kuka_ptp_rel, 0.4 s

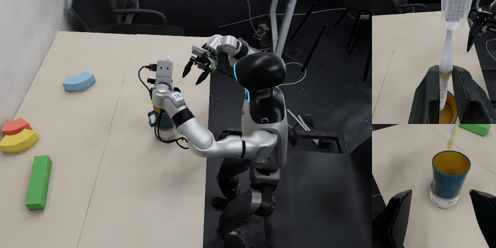R joints -5 -67 -47 -24 53 55 66, 246 -181 212, 49 79 -36, 85 -53 -2, 58. L joints -111 34 -56 30 -66 40 -47, 325 -99 283, 5 -91 -41, -100 -2 -8, 13. Camera 180 746 1094, 6 -63 -78, -100 -9 0

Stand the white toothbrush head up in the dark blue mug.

R: GRIP(58.7)
L: PTP_REL {A1 0.63, A2 -1.67, A3 0.55, A4 1.36, A5 -0.52, A6 -0.67, A7 1.38}
L: GRIP(0.0)
